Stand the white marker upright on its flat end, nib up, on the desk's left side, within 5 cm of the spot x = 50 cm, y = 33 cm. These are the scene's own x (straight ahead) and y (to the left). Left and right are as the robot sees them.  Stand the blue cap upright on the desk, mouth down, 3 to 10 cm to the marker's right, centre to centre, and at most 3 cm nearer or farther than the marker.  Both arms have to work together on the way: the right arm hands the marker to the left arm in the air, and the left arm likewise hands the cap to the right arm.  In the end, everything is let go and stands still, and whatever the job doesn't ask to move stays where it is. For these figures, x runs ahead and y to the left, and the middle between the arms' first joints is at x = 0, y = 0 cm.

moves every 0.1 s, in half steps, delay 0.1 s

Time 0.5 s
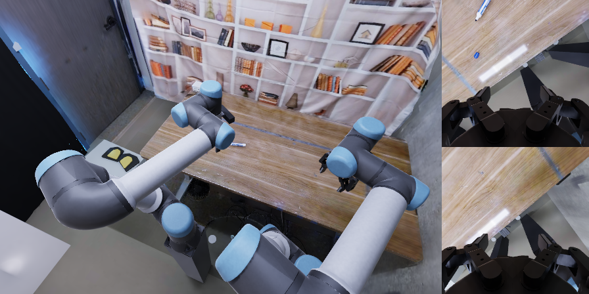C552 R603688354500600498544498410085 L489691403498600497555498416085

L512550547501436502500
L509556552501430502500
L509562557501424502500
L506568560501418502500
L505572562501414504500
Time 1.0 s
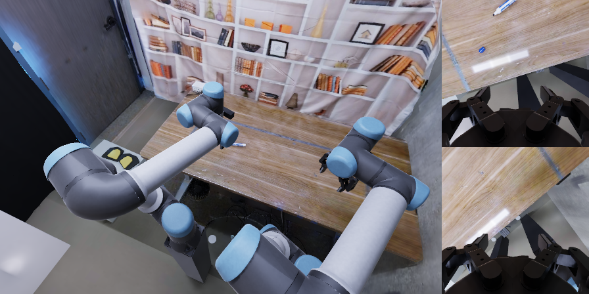C552 R603688354500600498544498410085 L491698410499600497579499439085

L504578565501408504500
L500582566501404504500
L496586566501402502500
L492590568501400502500
L489594565501398502500
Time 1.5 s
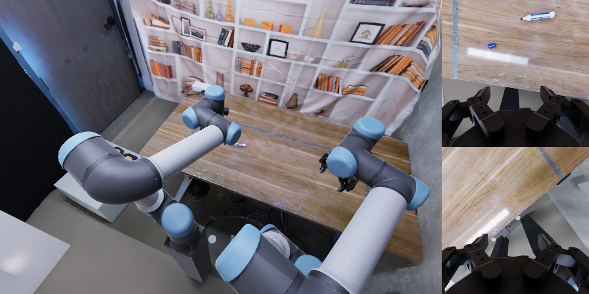C552 R603688354500600498544498410085 L492709420499600498599500483085

L484596564501396502500
L481598561501396502500
L478598560501396502500
L475598557501396502500
L471598552501398502500
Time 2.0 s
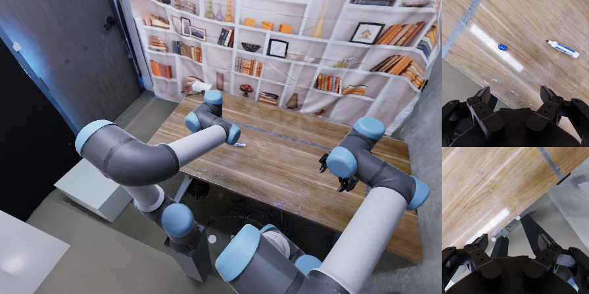C552 R603688354500600498544498410085 L490722431500600499593500536085

L469598548501400502500
L466596545501402502500
L465594542501406502500
L464590535501410502500
L463586532498414501500
